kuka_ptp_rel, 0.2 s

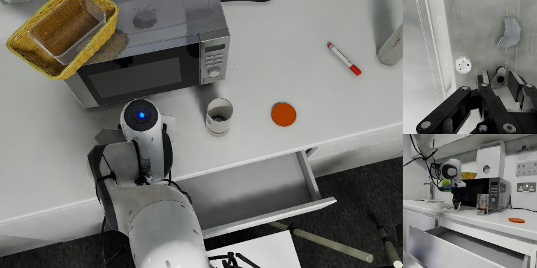R joints -3 -6 12 -143 13 150 58, 510 89 19, 22 12 -97, 83 49 25, 30. Camera 140 -8 1050, 31 -7 -95, -22 -97 0

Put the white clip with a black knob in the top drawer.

PTP_REL {A1 0.06, A2 -0.09, A3 -0.08, A4 -0.03, A5 0.01, A6 -0.06, A7 -0.04}
GRIP(29.8)
